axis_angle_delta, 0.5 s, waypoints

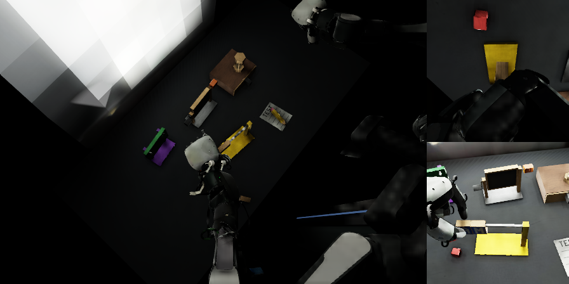R 410 -369 191, 9 18 -98, 89 -46 0, 29, tips -48 -100 66, -48 -44 71, -30 -74 2, -42 -74 -12, -52 -71 -29. L 379 133 125, -9 -56 -82, 99 -15 -1, 27, tips 11 -96 78, 11 -43 78, 18 -73 14, 36 -72 6, 55 -70 -2. Camera 239 317 1011, 19 -21 -96, -76 -65 0

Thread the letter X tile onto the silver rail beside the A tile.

right position: 0.0 0.1 0.0; rotation: 0.01 0.87 0.49 0.1; gripper: 3.5; thumb: 0.0 0.1 0.0; index: 0.0 -0.1 0.0
left position: -1.7 3.7 3.5; rotation: 0.23 -0.33 -0.92 8.1; gripper: 3.4; thumb: 0.0 0.1 0.0; index: 0.0 0.0 0.0
